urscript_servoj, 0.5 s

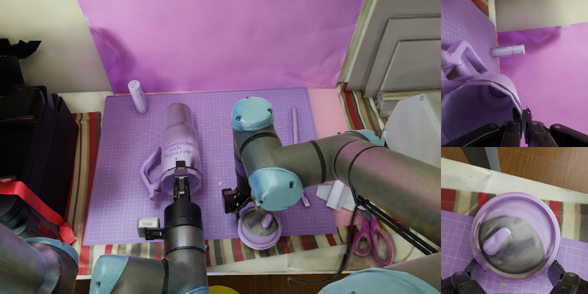R joints 103 -83 128 -123 -91 0, 327 -93 28, -20 -5 -98, -25 97 0, 80. L joints 1 -86 154 -130 -13 -23, 397 74 126, 98 11 -18, 19 -7 98, 7. Camera 8 -32 843, 52 2 -85, 0 -100 -2
servoj([1.8051, -1.4546, 2.2363, -2.1466, -1.5862, -0.0035]) # right
rq_move(22) # right
servoj([0.0088, -1.5015, 2.6879, -2.2775, -0.2247, -0.3966]) # left
rq_move(236) # left

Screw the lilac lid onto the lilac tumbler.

servoj([1.7224, -1.5926, 2.1547, -1.9390, -1.5202, 0.3190]) # right
rq_move(53) # right
servoj([0.2725, -1.6654, 2.5597, -2.7533, -0.5162, 0.4269]) # left
rq_move(255) # left
